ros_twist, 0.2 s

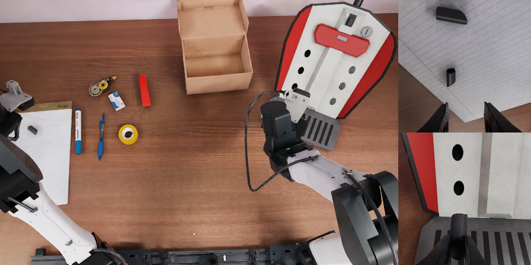R 384 -227 96, 76 -38 -52, -43 -90 2, 13. L 323 507 110, -17 9 -98, -44 -90 0, 29. Camera 18 25 913, 35 -1 -94, -3 -100 0

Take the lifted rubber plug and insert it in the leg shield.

right_twist: {linear: {x: 0.024, y: -0.027, z: -0.020}, angular: {x: 0.00, y: 0.01, z: -0.02}}
right_gripper: {position: 0.000}
left_twist: {linear: {x: -0.017, y: 0.041, z: -0.047}, angular: {x: 0.01, y: 0.05, z: -0.04}}
left_gripper: {position: 0.028}
